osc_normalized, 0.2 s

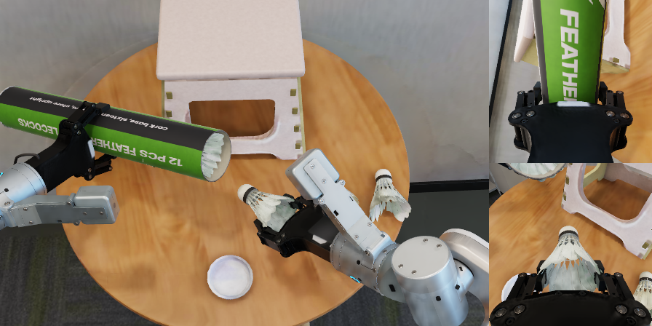R 494 -35 127, 58 57 -58, 70 -72 0, 49. L 610 215 151, 78 -52 -36, -47 -10 -87, 67. Camera 157 4 859, 50 1 -87, 1 -100 -1

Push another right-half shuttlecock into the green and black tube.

[-0.006, 0.019, 0.231, -0.032, 0.028, 0.197, -0.34, 0.000, 0.000, 0.000, 0.000, 0.000, 0.000, 0.27]
